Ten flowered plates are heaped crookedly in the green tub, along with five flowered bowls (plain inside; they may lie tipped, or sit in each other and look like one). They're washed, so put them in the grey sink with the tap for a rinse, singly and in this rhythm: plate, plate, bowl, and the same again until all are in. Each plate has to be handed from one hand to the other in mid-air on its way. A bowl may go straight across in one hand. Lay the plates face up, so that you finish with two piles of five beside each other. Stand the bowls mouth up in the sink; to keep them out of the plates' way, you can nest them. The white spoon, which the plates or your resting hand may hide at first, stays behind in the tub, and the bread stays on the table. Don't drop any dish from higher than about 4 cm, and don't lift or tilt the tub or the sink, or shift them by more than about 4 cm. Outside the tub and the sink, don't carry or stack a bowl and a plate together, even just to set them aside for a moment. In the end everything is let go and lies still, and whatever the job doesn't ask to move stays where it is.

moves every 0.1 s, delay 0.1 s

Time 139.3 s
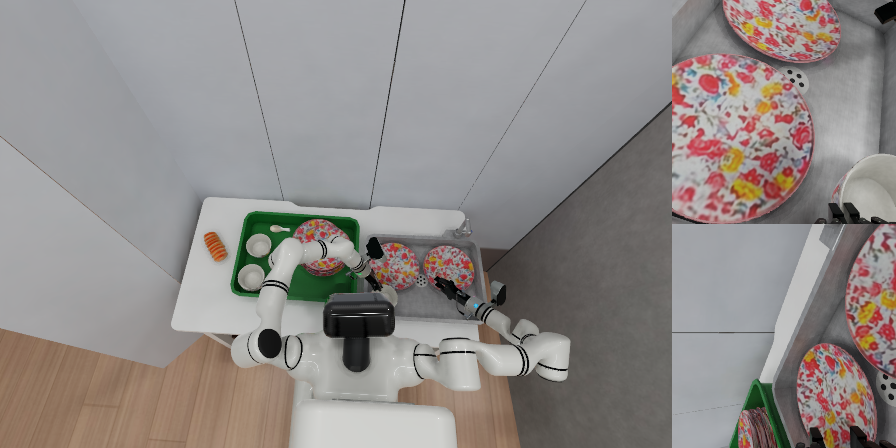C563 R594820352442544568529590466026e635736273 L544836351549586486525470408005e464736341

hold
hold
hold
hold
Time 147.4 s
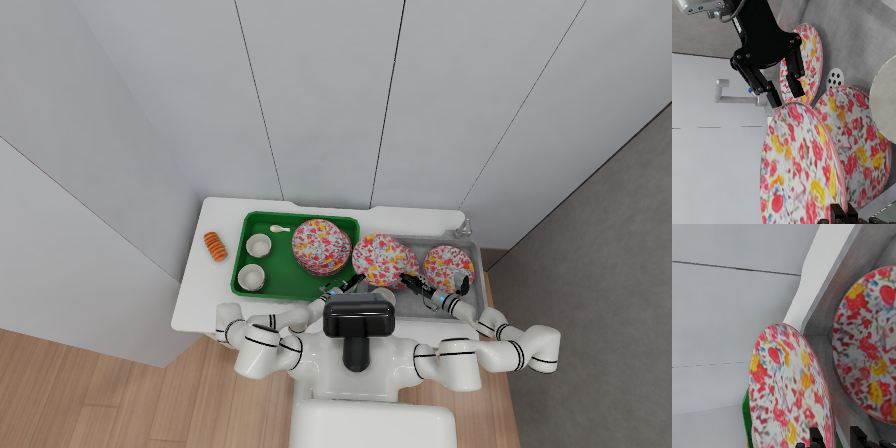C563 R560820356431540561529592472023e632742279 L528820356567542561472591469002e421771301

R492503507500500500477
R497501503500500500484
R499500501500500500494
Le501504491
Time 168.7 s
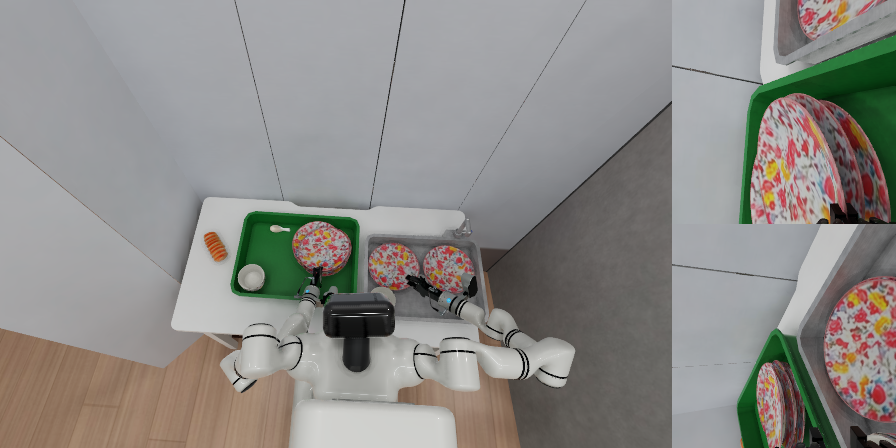C563 R566814352433544560533590470027e634737270 L486836370518554582503583444002e432780269

L515474494502508500499
L530473490505515500499
L541479487506520501499
L547485486507523501499
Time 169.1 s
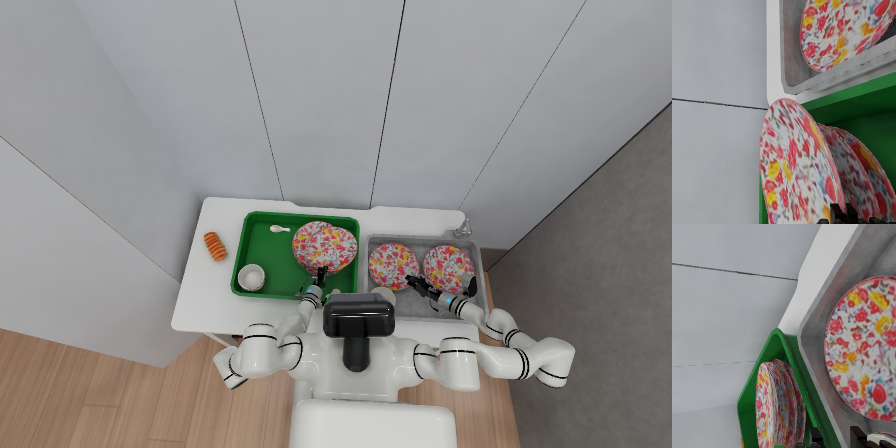C563 R566814352433544560533590470027e634737270 L495828367529551581495585448002e427778272

L549487485507525501499
L548487485508525502499
L545488486507522502499e496497525
L542490487506521501499e499497526
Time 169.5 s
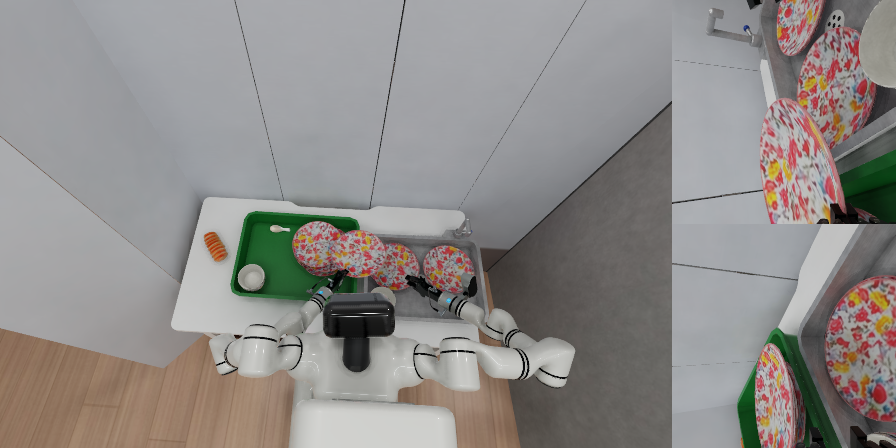C563 R566814352433544560533590470027e634737270 L517822361557544569474590464002e422775282

L531492491504515500499
L521493494504511501499
L511497496502506500499
L504498499
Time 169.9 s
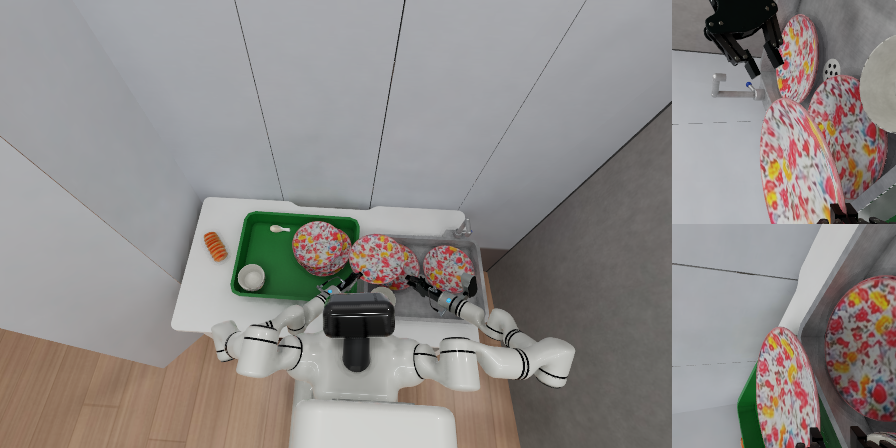C563 R566814352433544560533590470027e634737270 L526820358568541561469591472002e422775289

hold
hold
hold
hold
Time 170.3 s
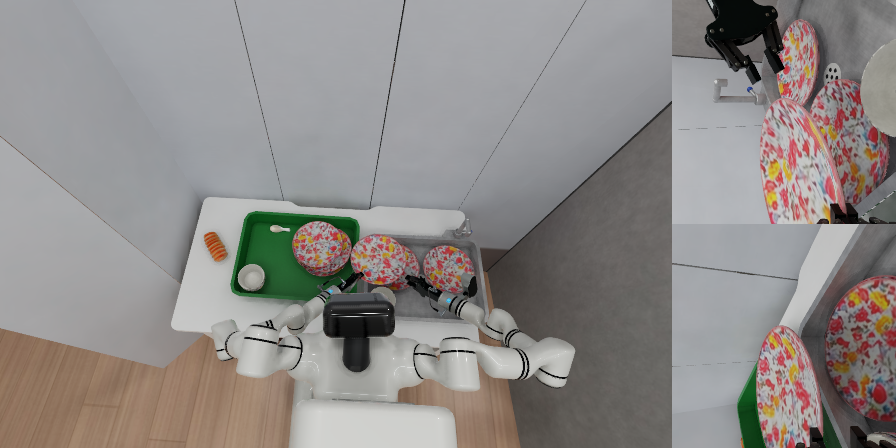C563 R566814352433544560533590470027e634737270 L526820358568541561469591472002e422775289

hold
hold
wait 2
R494502506498500499500
R487503511496499498500
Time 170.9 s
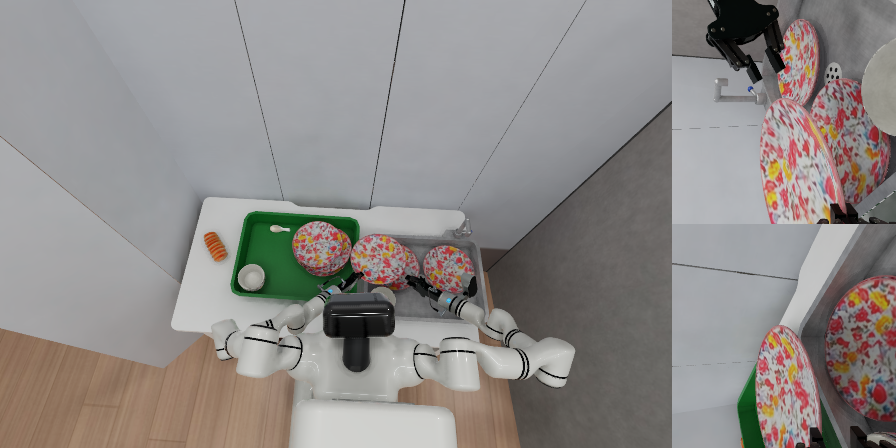C563 R566815352434546560534589469027e634737272 L526820358568541561469591473002e422774289

R482503514497499499500
R482506516498500499500
R484508512498500500487
R486506510500499501487
